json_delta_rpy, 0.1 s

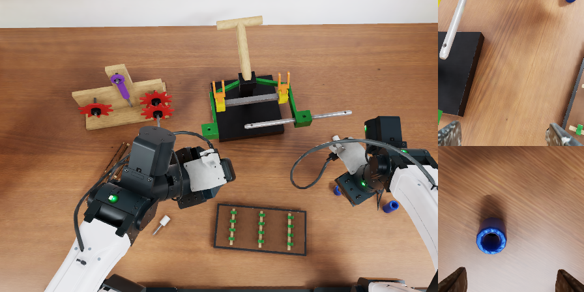R 254 -250 65, 14 2 -99, 52 -85 6, 51. L 247 60 197, 38 -66 -65, -93 -28 -25, 49. Camera 25 41 881, 37 2 -93, 0 -100 -2

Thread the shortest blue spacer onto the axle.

{"right": {"position": {"x": 0.7, "y": 0.8, "z": -5.1}, "rotation": {"roll": 0.2, "pitch": -0.1, "yaw": 0.0}, "grip": 0.56}, "left": {"grip": 0.52}}
